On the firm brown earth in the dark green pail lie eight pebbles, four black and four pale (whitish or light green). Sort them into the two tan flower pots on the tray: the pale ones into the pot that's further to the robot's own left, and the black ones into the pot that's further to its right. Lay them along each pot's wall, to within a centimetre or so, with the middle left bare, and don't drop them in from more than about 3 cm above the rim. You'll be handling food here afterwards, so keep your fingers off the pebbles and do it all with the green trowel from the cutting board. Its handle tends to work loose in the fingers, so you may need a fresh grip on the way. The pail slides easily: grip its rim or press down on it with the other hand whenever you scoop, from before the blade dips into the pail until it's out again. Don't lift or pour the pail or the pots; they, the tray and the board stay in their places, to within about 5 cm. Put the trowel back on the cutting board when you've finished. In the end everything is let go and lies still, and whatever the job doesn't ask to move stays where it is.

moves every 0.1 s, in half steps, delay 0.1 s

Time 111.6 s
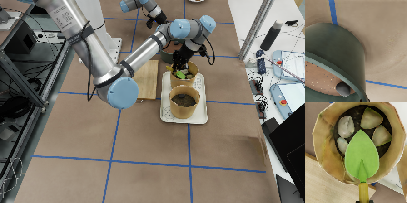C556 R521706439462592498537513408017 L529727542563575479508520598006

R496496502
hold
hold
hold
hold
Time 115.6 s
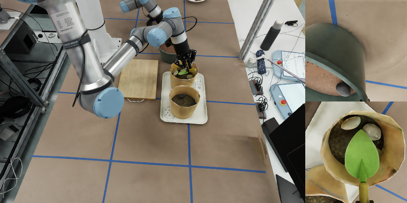C556 R542703436537590477583479552017 L529727542563575479508520598006

R503500494
R501500496
hold
hold
hold
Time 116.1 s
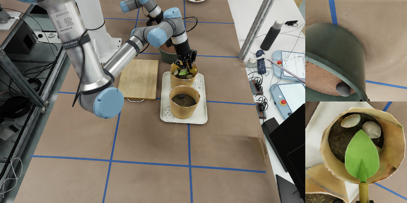C556 R543703435537590477583480552017 L529727542563575479508520598006

hold
R501494496503506506490
R505486489506512513490
R509470477515520524490
R512454466522528533490
R513442460535526540490
R513434456544524543490
R507440493541522539490
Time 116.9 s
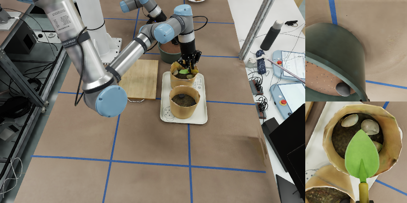C556 R544699431522596482590487542017 L529727542563575479508520598006

R500450532537522536490
R491464590524522531490
R483478635511522527490
R477486670503522526490
R472494693497520525490
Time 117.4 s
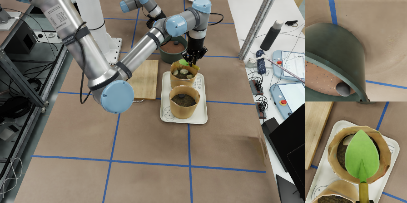C556 R544692437503600496596498529017 L529727542563575479508520598006

R469498705495520525490
R468500710493520525490
R466506712493520525490
R464510714493520525490
R468540695495516521490
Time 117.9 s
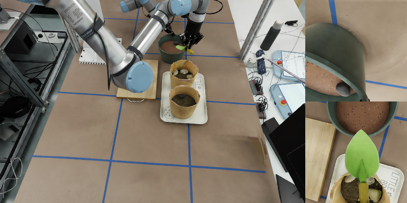C556 R540692467489599494598512518017 L529727542563575479508520598006

R472566677496514517490
R477578636497508510490
R483582603499504506490
R488562566
R493542539
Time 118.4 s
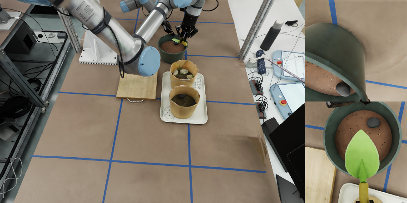C556 R536700490481598493597520512017 L529727542563575479508520598006

R495524523
R496512513
R497506508
hold
hold
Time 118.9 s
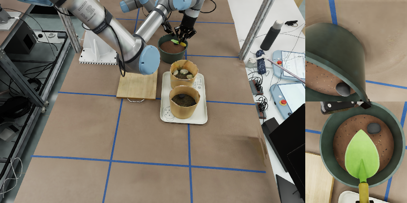C556 R536705494481598493597520512017 L529727542563575479508520598006

R500496498
R501494496
R501494496
R501496496
R501496496
R504498498
hold
